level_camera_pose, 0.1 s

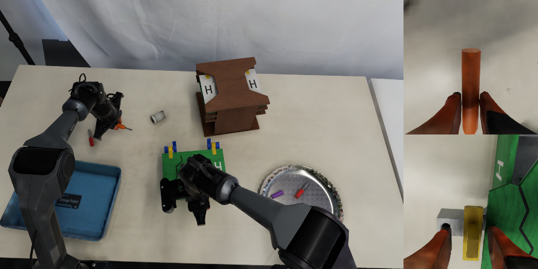R 4 776 199, 2 100 0, -14 1 99, 34. L -271 821 464, 5 99 13, 34 -14 93, 14. Camera 878, 2 89 46, 100 -2 0
R501694300502600500486501599034 L432705366505599513534486593014

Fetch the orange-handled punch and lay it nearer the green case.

R501692300500600500486500599035 L434701361505599513541486590000
